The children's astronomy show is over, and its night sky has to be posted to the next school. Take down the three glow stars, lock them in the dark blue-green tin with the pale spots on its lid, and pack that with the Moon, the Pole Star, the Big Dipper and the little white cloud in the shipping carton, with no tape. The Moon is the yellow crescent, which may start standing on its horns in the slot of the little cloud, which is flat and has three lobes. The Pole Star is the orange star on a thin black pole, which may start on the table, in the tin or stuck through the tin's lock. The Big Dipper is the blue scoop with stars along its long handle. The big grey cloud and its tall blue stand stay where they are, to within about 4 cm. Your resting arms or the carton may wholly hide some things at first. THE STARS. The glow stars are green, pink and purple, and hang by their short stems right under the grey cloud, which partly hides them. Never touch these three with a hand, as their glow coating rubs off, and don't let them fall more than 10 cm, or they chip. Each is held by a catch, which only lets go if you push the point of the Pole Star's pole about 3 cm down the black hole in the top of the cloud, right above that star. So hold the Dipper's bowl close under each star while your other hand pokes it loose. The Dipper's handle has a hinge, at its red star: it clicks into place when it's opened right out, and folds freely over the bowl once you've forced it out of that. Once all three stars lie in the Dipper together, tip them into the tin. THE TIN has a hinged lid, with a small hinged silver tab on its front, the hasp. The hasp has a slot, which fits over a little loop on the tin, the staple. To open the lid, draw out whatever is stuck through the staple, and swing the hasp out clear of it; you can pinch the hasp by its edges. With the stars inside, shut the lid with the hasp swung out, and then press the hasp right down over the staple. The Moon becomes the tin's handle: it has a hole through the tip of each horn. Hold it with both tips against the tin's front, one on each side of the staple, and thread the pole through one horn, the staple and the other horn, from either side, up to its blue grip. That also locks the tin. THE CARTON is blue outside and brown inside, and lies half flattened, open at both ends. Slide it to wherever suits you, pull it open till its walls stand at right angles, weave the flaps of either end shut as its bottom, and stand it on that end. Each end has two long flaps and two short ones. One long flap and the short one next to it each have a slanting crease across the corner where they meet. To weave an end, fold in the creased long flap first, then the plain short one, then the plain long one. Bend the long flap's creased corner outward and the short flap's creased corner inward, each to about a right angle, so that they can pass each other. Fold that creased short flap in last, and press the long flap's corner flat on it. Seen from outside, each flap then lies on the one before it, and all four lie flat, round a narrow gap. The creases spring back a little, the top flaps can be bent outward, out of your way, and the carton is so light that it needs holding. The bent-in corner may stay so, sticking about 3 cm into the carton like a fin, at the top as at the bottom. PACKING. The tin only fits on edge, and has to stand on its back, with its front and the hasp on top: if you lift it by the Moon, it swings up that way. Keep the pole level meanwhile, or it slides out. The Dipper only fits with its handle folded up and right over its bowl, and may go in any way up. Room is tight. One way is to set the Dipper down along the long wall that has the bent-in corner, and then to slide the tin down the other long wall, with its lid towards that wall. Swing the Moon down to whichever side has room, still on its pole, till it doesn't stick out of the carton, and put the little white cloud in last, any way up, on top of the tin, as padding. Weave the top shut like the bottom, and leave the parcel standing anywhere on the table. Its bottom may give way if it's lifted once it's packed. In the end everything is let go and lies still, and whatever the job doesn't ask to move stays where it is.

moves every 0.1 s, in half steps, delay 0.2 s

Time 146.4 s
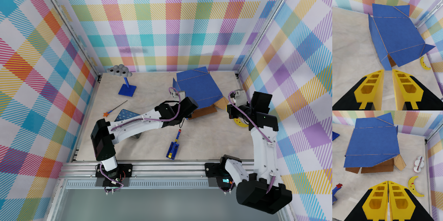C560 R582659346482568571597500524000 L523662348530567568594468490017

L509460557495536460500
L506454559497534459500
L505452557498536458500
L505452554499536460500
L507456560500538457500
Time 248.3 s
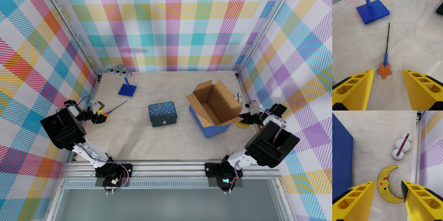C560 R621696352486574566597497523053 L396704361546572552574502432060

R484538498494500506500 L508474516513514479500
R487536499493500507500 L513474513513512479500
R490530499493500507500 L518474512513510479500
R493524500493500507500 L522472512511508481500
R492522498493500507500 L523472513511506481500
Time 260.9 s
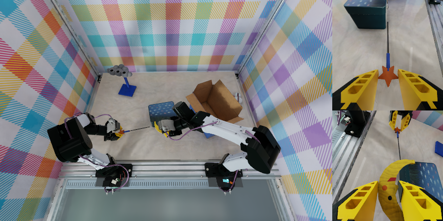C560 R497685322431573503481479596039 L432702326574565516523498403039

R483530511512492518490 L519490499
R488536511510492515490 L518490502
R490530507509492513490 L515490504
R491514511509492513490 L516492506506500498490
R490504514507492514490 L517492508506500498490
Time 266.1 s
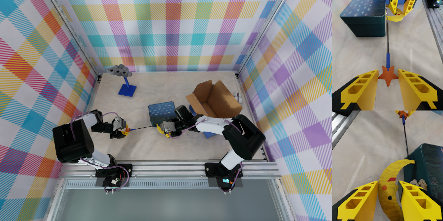C560 R499703328430572501479479595039 L441701329577562515520499402039

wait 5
R499500503 L499496498
R498504501 L499494498
L497494499
L496496498
L496496498
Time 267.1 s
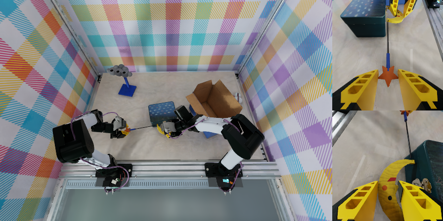C560 R499704328431573501479480596039 L441701330577562515520500402039

L497498495
L498498494
L500498493
L500498493
L502498492
L500500493
L501500494
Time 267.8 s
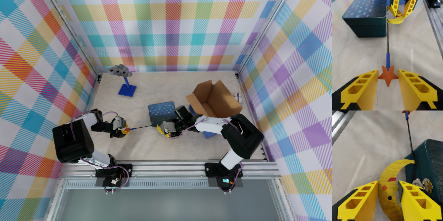C560 R499705328431573501479479596039 L441701330576563515520500402039

L499500496
hold
hold
hold
hold
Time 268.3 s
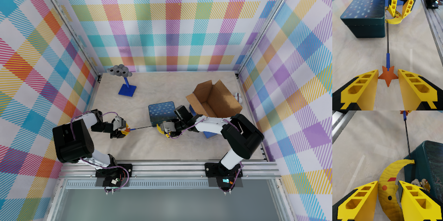C560 R499704329431572501479479595039 L441701329577562514519499402039

hold
L498500504
L497500507
L497500507
L498500504
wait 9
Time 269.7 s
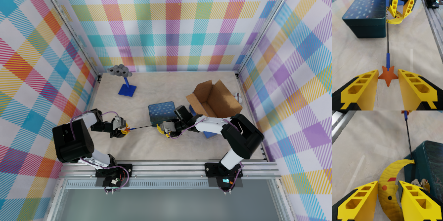C560 R499704329431572501479479595039 L441700330577562515519500402039

hold
L501502502
L501504504
L503502505498498501490
L506502506
L511500505
L511500505
L511500505
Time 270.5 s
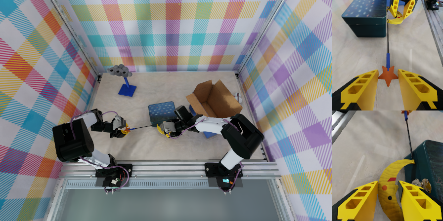C560 R499704328431572501479479595039 L441701330577562514521497402039

L506500506507502503490
L506500506508502502490
L505500504508502502490
L505500504508502502490
L505500504507502503490
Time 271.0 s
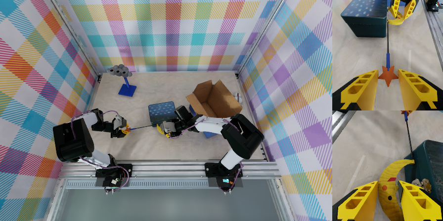C560 R499704328431572501479479595039 L441701330577562514521496402039

hold
hold
hold
hold
hold
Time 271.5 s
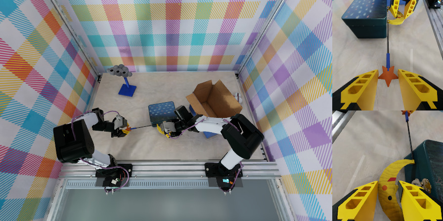C560 R499704328431572501479479595039 L442701331576563515520499402039

hold
L495500496
L489500495
L489500495
L494500494
L496500493
L496500493
L496500493
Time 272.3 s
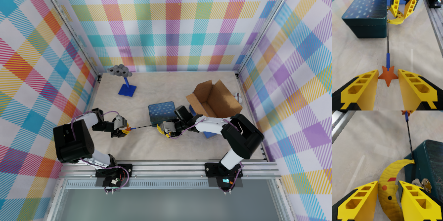C560 R499704328431572501479479596039 L442701331576563515520500402039

L496500493
L498500494
L498500494
L499500496
hold
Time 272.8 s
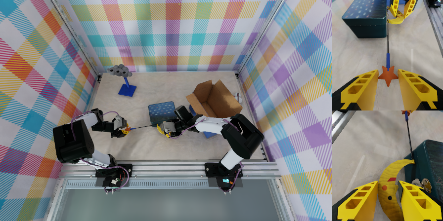C560 R499704328431572501479479596039 L441701330576563515519500402039

hold
hold
hold
hold
hold
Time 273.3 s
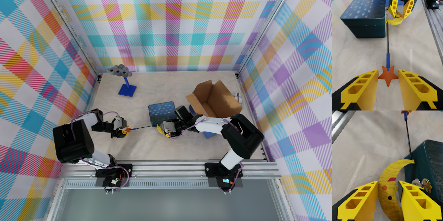C560 R499704328431572501479479596039 L441701330577563514519499402039

hold
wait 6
L499500503
L501500504
L505500504
L511500502
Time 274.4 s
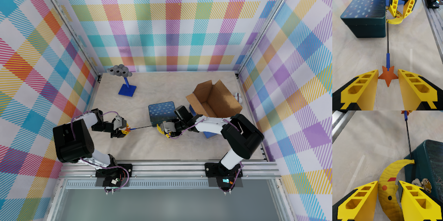C560 R499704328431572501479479596039 L441701330576563514519499402039

L511500502
L507500503
L507500503
L507500503
L507500503
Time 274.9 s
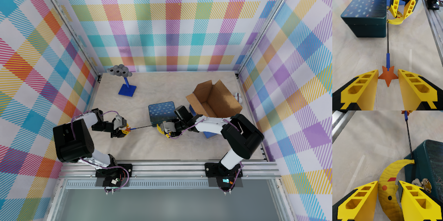C560 R499704328431572501479479596039 L441701330576563514520497402039

L507500503
L504500502
hold
hold
hold
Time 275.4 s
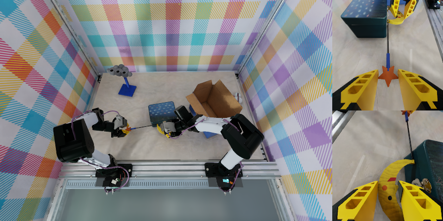C560 R499704328431572501479479596039 L442701331576563514520498402039

hold
hold
hold
hold
L498500497
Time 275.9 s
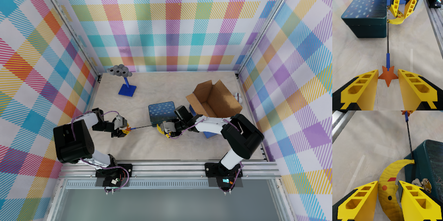C560 R499705328431572501479479596039 L442701331576563515520500402039

L494498494
L495498496
L497498495
L497498495
L497498495
L497498495
L497498495
L497498495
L499500496
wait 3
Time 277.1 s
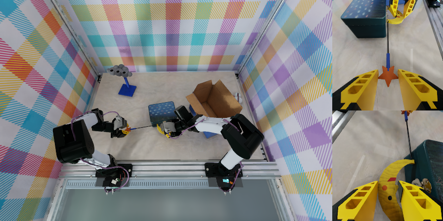C560 R499705328431572501479479596039 L441701330576563515519500402039

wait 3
L499500503
L501500504
L505500504
L509500503
L508500504
L505500504
L505500504
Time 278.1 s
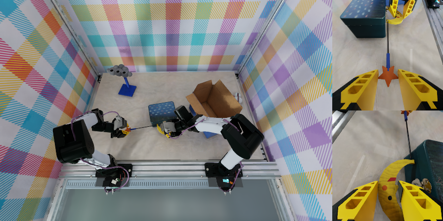C560 R499705328431572501479479596039 L442701330576563514519499402039

L505500504
L505500504
L505500504
L503500505
L502500506
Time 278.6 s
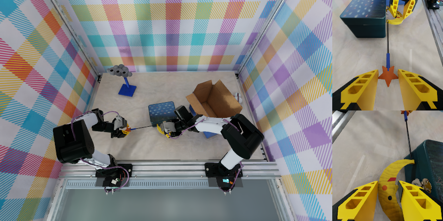C560 R499705328431572501479479596039 L442701330576563514520498402039

L501500504
hold
hold
hold
hold
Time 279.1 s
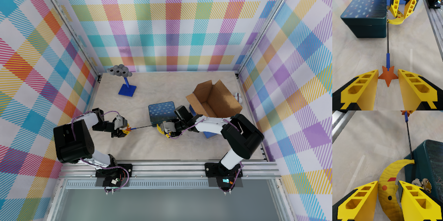C560 R499705328431572501479479596039 L442701331576563515520499402039

L503498498
L504496495
L504496495
L502496499
hold
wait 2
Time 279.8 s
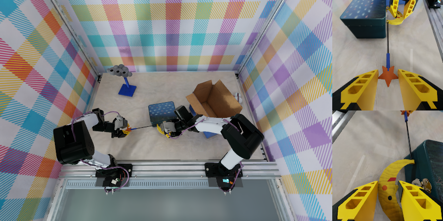C560 R499704328431572501479479596039 L442701330576563515520499402039

L507498503499498498490
L512498507
L518500509501496497490
R502500499 L521500510
R502500499499500498490 L524500510
L523498513
L523498513
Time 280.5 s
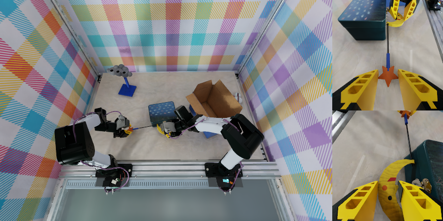C560 R499704328431572501479479596039 L446701331577563515520498402039

L518500512
L515500512
L514500510
L514500507502500499490
L515500504
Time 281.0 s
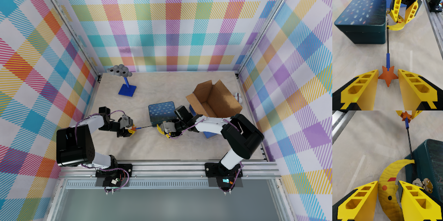C560 R499705328431573501479480596039 L451701331577563515521498402039

L511500505
L506498506
R498498504 L502498506
R498496504 L499496506
R498496504 L499498506
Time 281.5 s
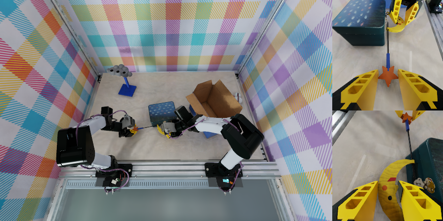C560 R499705328432573500479480596039 L453701331577562514520497402039

R498496504 L499498506
R497498502 L499498506
R498496504 L501498504
R498498504 L499498503
R498498504
hold
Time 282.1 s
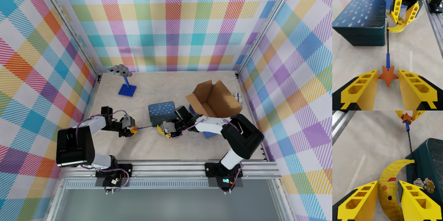C560 R499705328432573500479480596039 L453701332577562515520498402039

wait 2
L505500504
L510500508
L510500508500498500490
L513500506
L514500503500500500490
L511500502
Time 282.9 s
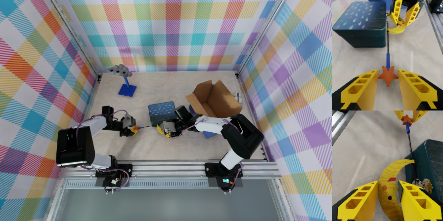C560 R499705328431573500479480596039 L454701332577562515520499402039

L507500503
hold
hold
hold
hold
